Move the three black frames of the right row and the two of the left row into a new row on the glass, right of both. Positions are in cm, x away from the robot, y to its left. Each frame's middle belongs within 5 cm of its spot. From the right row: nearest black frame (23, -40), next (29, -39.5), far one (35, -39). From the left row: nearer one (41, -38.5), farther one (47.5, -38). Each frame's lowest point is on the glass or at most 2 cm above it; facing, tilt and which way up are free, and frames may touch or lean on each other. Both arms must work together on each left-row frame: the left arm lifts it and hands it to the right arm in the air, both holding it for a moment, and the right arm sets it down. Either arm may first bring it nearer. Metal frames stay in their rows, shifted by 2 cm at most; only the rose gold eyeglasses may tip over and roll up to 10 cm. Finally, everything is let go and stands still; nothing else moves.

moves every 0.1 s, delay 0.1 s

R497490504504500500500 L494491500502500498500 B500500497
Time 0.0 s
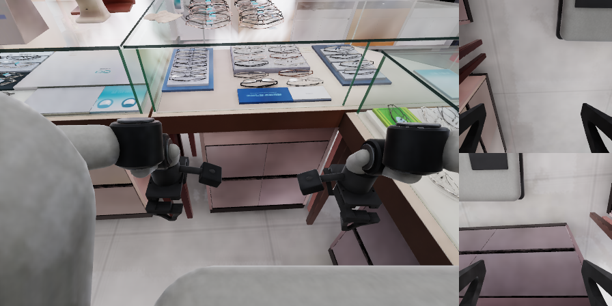C546 R564616314500600495501505600089e620526265 L471614319499600501502501400089e418524262

R493481508508500500500 L487482501504501495500
R488468513513499500500 L478470502508501492500
R487460518517499500500e495477496 L472465502509501491500
R487458519518500500500e493473496 L468462501509501492500
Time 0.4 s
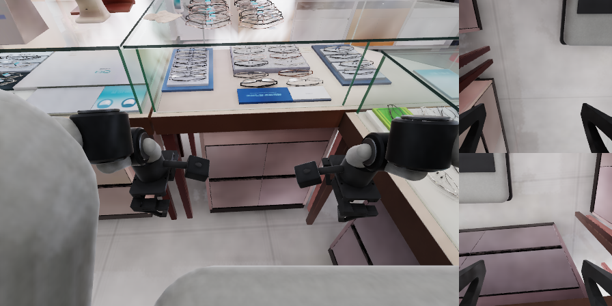C546 R560605319499599512501488599089e619523264 L465605318510599508500508400089e418515250

R487458517517500499500 L468461503510501492500
R490474510510499499500 L479476503506500496500
R495491501 L487490503503498500500
R499501497 L499498501
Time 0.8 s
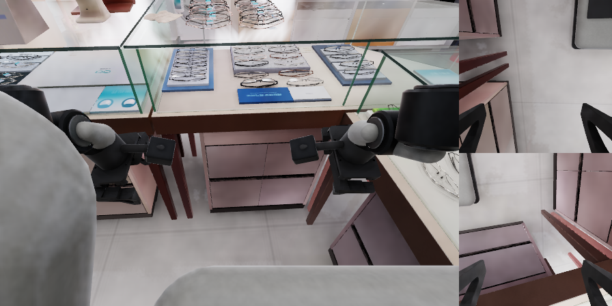C546 R557594325500596527500473596089e617516263 L457595319518597516500517401089e420505237

R500501497 L500498502
R500501497 L500499501
R500501497
R500501498
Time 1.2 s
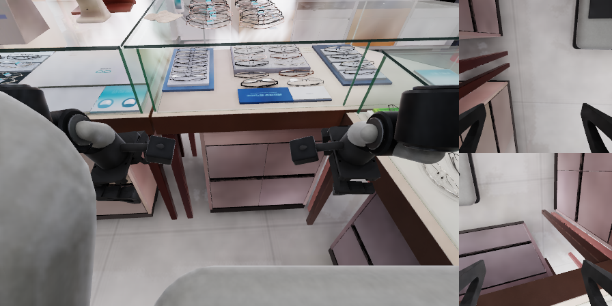C546 R557595324500596527500473596089e617516263 L458595319518597517500517401089e420505237

hold
hold
R500493499e500493499 L500493500e500493500
R500486499e500486500 L500486500e500486501
R500480502e501481501 L500487496e499483501
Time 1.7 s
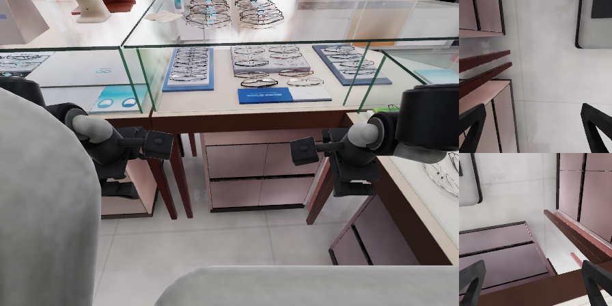C546 R557592324501596527501473596089e617514262 L457589322517596520500520402089e421503236

R500481501e502480504 L500492491496500500500e497484502
R500482501e503479507 L501486497e495481504
R500486500e503483508 L501487498e495483504
R500484501e503482507 L501486498e496483503
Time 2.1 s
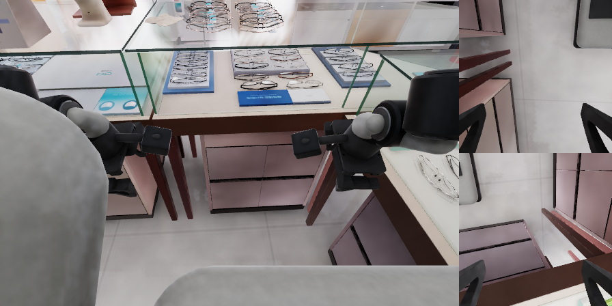C546 R554590327500596527500473596089e613512264 L453590322517597517501517401089e418500238

R500483501e503481507 L501483499e496482502
R500479501e502477506 L501479500e496479502
R500478502e503476506 L499477502e496477502
R500485501e503482507 L501485499e496483502
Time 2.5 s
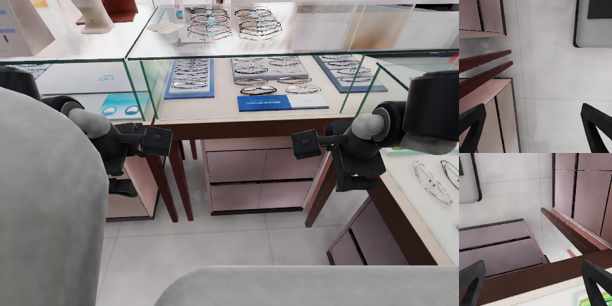C545 R555588327501596527501473596089e613511265 L454588324518597517500517401089e418499241

R500484501e503482506 L500484500e496483502
R500483502e503481506 L500483500e497482501
R500478502e502477505 L498478502e498478501
R500478502e502477505 L498479501e497478501
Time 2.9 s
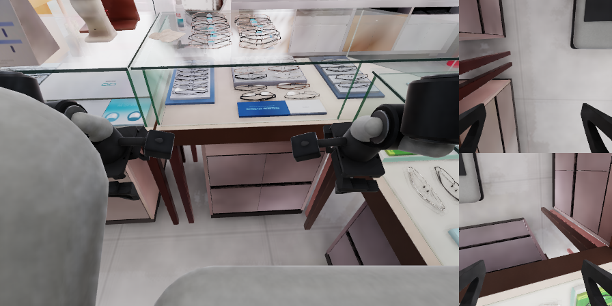C546 R555592325501596526501474596089e614514263 L454592324517597518499518402089e418503240

R500478501e503476506 L502481496e496477502
R500477501e502476505 L501477500e497477501
R500478502e503476506 L498477502e497477501
R500484502e503482507 L502488496e496484502
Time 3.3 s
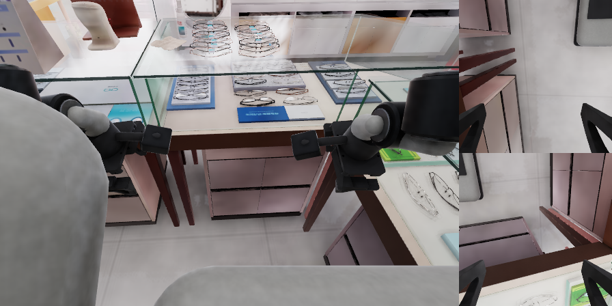C546 R551590328501596526501474596089e609512265 L450590324518597516500516401089e414501241

R500484501e503482506 L501484500e497483502
R500483502e503481505 L500481502e497482501
R501480502e503478506 L499480501e497479502
R500485501e503483506 L502486498e496483502
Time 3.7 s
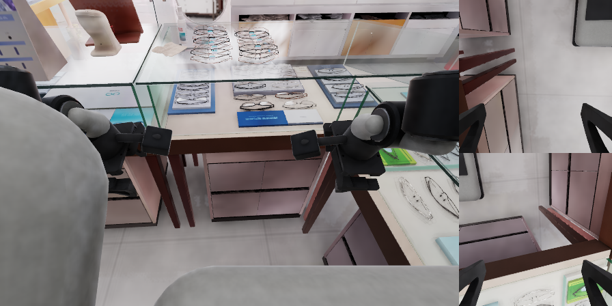C546 R553590326500596526501474596089e612513264 L453590323517597517500517401089e417501240

R501484501e503482506 L501485498e497483501
R501482502e503481505 L500483500e497482501
R501478503e502477505 L499477502e497478501
R501478502e502477505 L498478501e497478501
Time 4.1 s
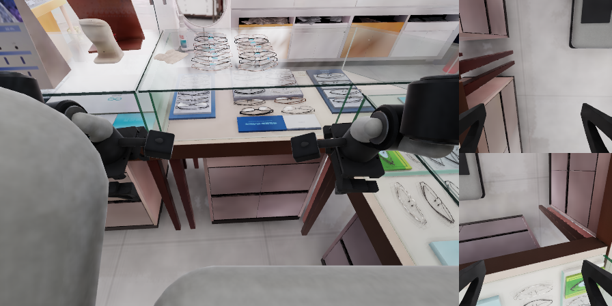C546 R554586325501596526502474596089e612508262 L453585325517597518499518402089e416496241

R500477502e503476506 L502482496e496478502
R500477502e502475505 L501476502e497477502
R500477502e503476506 L498478501e497477501
R500484501e503482506 L502489495e496484502
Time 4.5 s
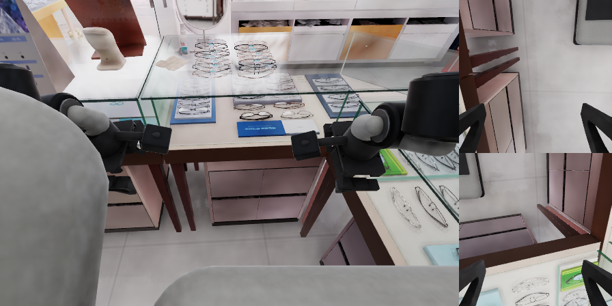C545 R558590326501596526501474596089e617512264 L458590322517597516501516401089e422501239

R500484501e503482506 L501484501e497484502
R500482502e502481505 L500480503e497482501
R500479503e503478506 L500481500e497479502
R500485502e503483507 L502487497e496483502
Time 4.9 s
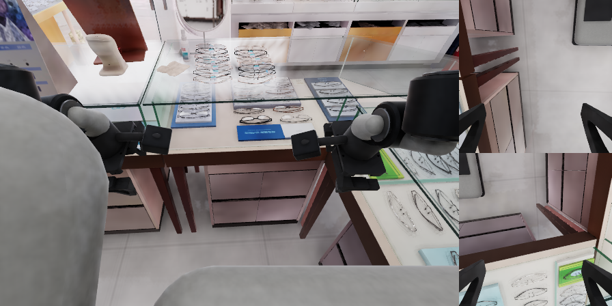C545 R554591323501596526502474596089e613514261 L454591321517597517500517401089e417502238

R500484501e503482506 L501485498e497483501
R500482502e503481506 L501484499e497483501
R500478503e502477505 L500477502e497479501
R500478502e502477506 L498478502e497478501
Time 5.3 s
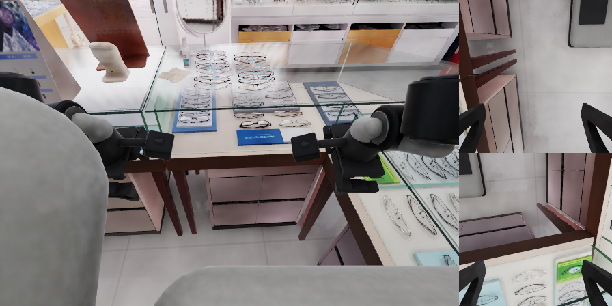C546 R556590326501597526501474596089e615512264 L455589324517597518500518402089e419500240

R500477501e503476506 L501481497e496477502
R500476502e503476505 L501476501e497477501
R500477503e503476506 L498478501e497477501
R500484502e503482506 L502488496e496484502
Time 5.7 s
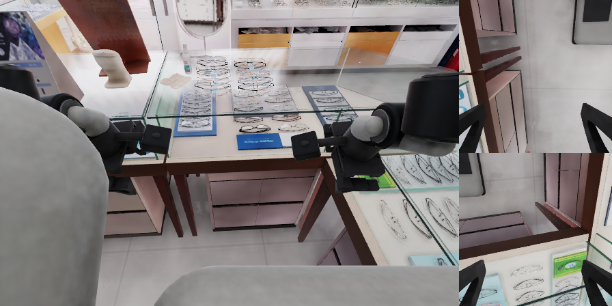C545 R556590324500597526498474597089e616513264 L455590318517597517503517401089e422501234

R501488502e503486505 L501488500e497487501
R500494501e502492505 L500492501e497493501
R500496502e503495505 L499497500e497496501
R500497502e503496506 L502501497e496498502
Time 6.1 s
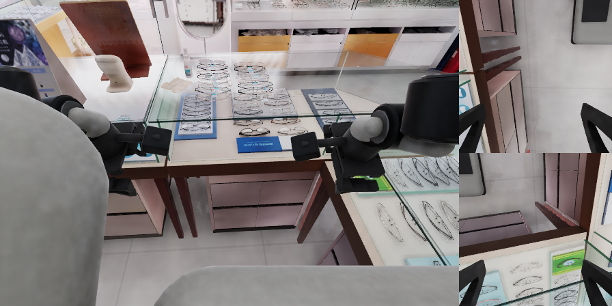C545 R553587321501597526502474597089e612509259 L452586320517597517499518402089e416497236

R500498502e503496506 L502500498e496498501
R501498502e503496506 L502500498e496498501
R500497501e503496506 L502500498
R500498501e503496506 L501499499
Re503496506
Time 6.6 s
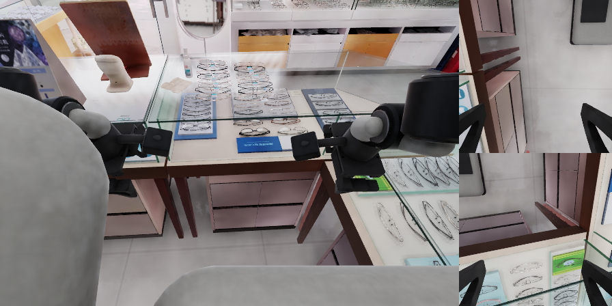C545 R553587321501596526501474596089e612509259 L453587319517597517499517402089e416497237

R500498501e503496506
R500498501e503496506
Re503496506
Re503496506
Re503496506
Re503497506
Re503497506
Re503497506
Re503497507
Re503497506
B505499501
B510498501
B515497501
B518496501
B519495501
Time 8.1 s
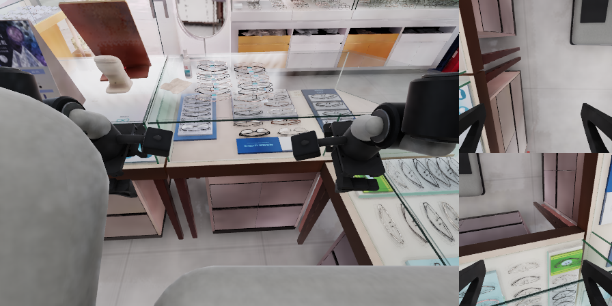C545 R553587323501596527501473596089e612509260 L453587320517597517499517401089e416497237

B519495501
B519495501
B519496501
B519496501
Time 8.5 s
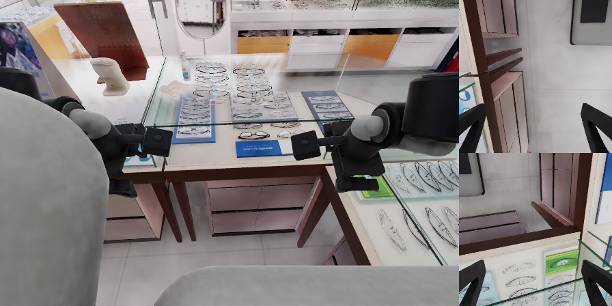C546 R553591326501596527502473596089e611513263 L452591324517597517499517402089e415501241

B519496501
B519495502
B519495501
B519495501
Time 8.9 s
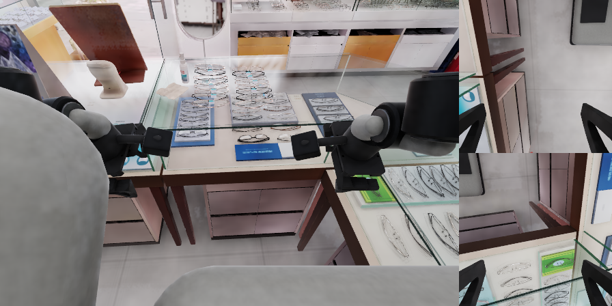C545 R554592328500596527501473596089e613514265 L454592325517597517500517401089e418503241

B519495502
B519495502
B519495502
B519495501
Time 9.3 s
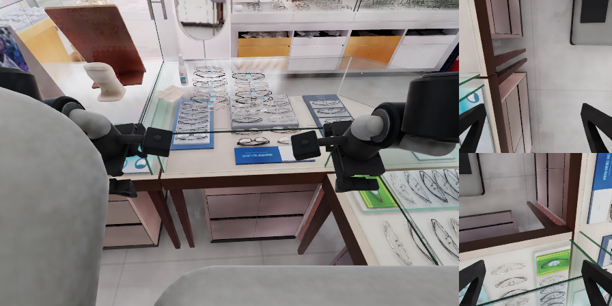C545 R553591328500596527500473596089e613513266 L453591325517597517500517401089e417502242

B519496501
B519496502
B519496502
B519495502
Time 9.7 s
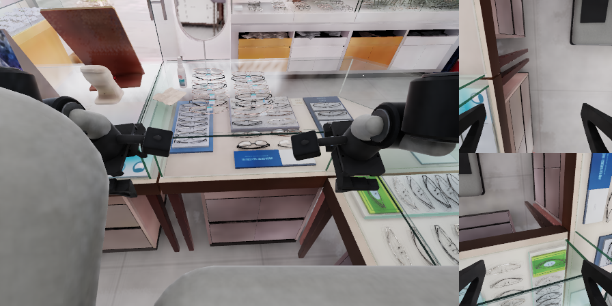C545 R556590332500596527500473596089e616513270 L456591328517597517500517401089e421501245

B519495501
B519495501
B519495502
B520495502
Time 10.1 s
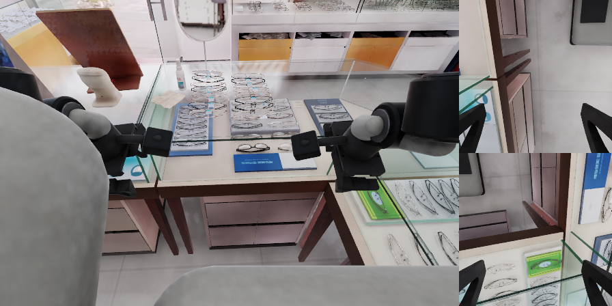C546 R555589331500596527501473596089e614512268 L455589328517597517500517401089e418500244

B520495502
B520495501
B519495501
B519496502
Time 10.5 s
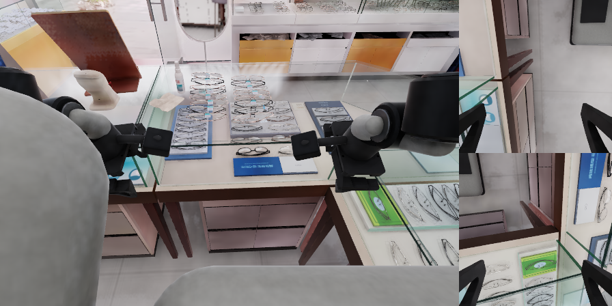C545 R554591327500596527500473596089e614513265 L454591323517597517501517401089e418502239

B519496502
B519496502
B519495502
B519495501
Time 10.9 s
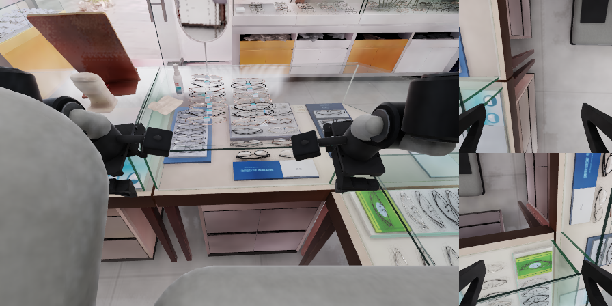C546 R549589326501596527501473596089e607511264 L448589324517597517499517401089e412499241

B519495501
B519495502
B519495502
B519495502
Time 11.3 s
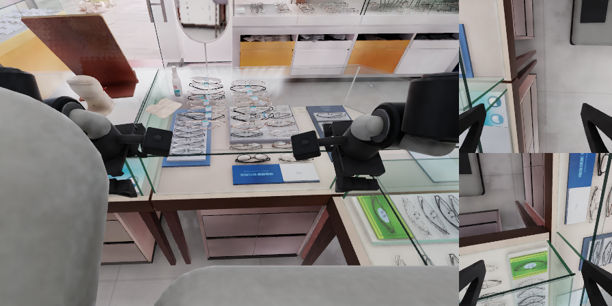C545 R555588327500596527501473596089e614511264 L455588324517597517500517401089e419499241

B519495501
B519496501
B519496501
B519496502
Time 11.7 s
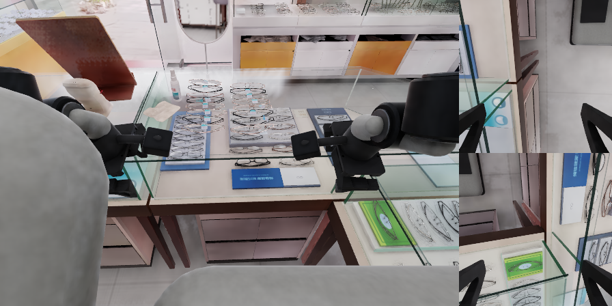C546 R557589331501596527502473596089e615511268 L457589329517597517499517402089e420500246

B519495502
B519495502
B519495501
B519495501
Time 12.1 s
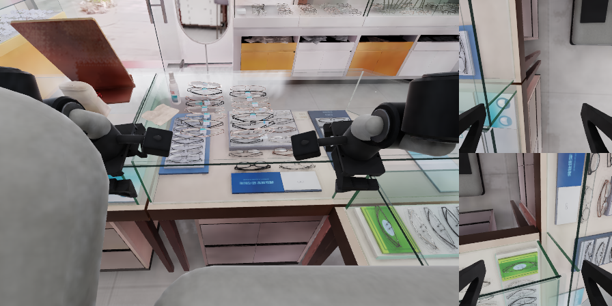C546 R555592327500596527501473596089e614514265 L455592324517597517500517401089e419502241

B519495502
B519495502
B519495502
B519496502
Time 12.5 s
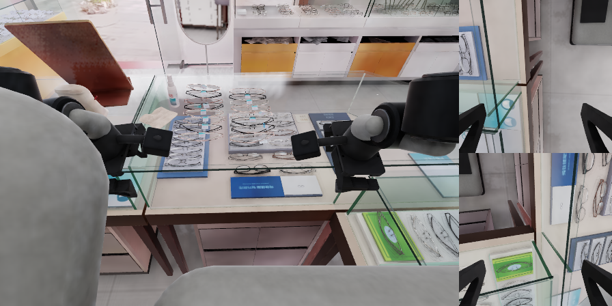C546 R549593328500596527500473596089e608515266 L448593324517597517501517401089e413503241

B519496501
B519496501
B519495502
B519495502
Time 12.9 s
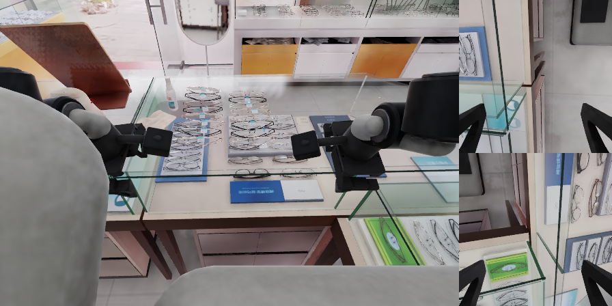C546 R554590327500596527500473596089e613512265 L454590324517597517500517401089e418500240

B519495502
B519495501
B519495502
B519495502
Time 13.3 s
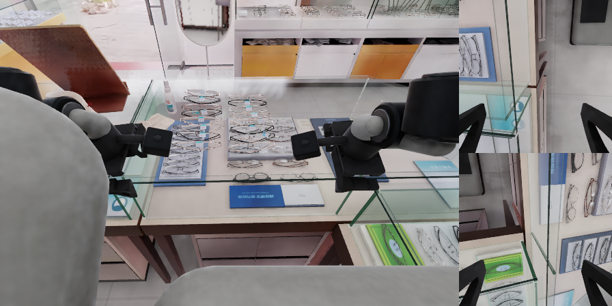C546 R553592327500596527501473596089e612514264 L453592324517597517500517401089e417503241

B519495502
B519495501
B519495501
B519496501
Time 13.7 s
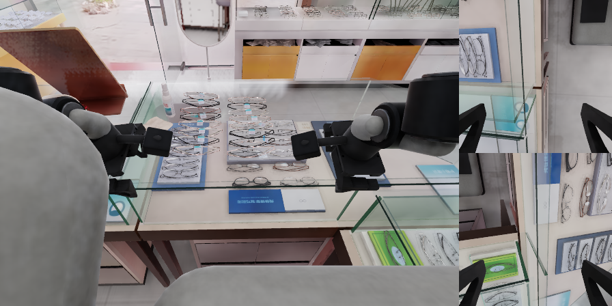C546 R552591325501596527501473596089e611513262 L452591322517597517499517401089e415501239

B519496502
B519496502
B519495502
B519495502
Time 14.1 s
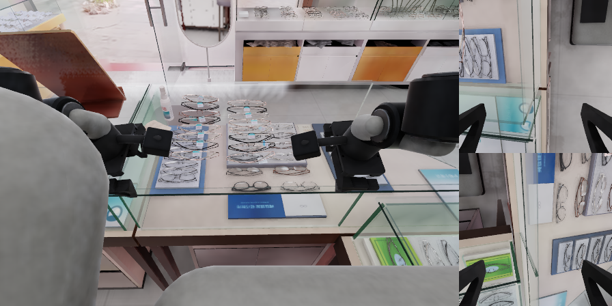C545 R554591331500596527501473596089e613513268 L454591327517597517500517401089e418501244

B519495501
B519495501
B519495501
B519495502
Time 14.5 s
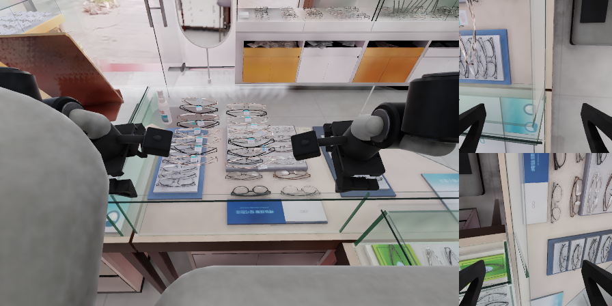C546 R556590331501596527501473596089e615512269 L456590328517597517499517401089e420501245

B519495502
B519495502
B519495502
B519496501
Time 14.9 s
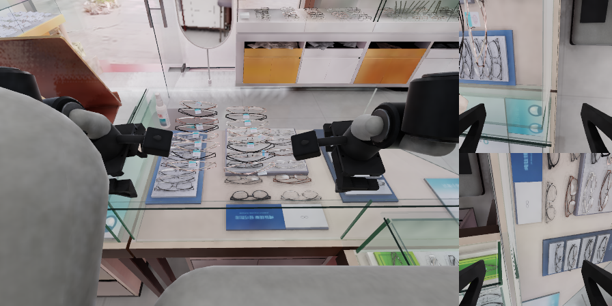C547 R553592325500596527501473596089e612514263 L453592322517597517500517401089e417503239

B519496501
B519496501
B519495502
B519495502
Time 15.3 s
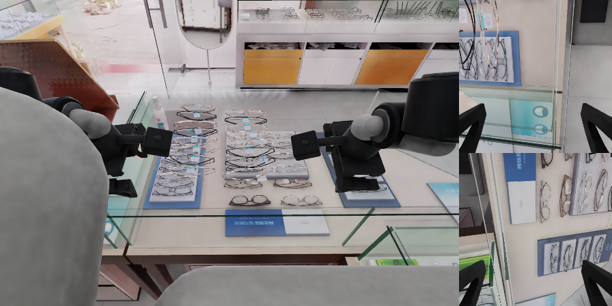C546 R549590325500596527500473596089e609512263 L449590321517597517500517401089e414500238

B519495502
B519495502
B519495502
B519495501
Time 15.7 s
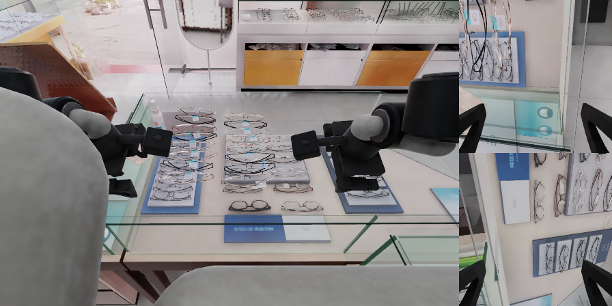C545 R555592329500596527501473596089e614514267 L454592326517597517500517401089e418502243

B519495501
B519495501
B520495502
B519495502
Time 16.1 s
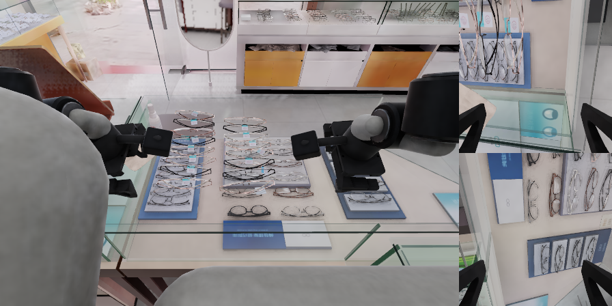C545 R553589329501596527501473596089e612511266 L453589326517597517499517401089e417500243

B515497501
B510498501
B505499500
hold
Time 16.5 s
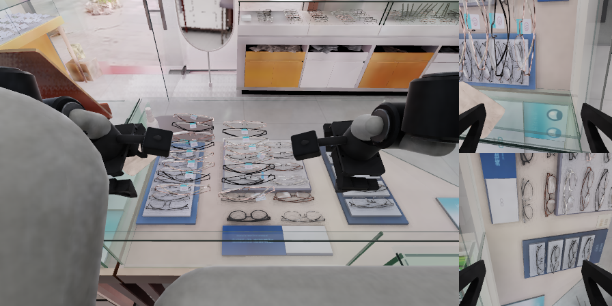C546 R552594322500596527500473596089e612516260 L452594319517597517500517401089e416505236

hold
hold
R487501502502500500460
R475504504505500500460
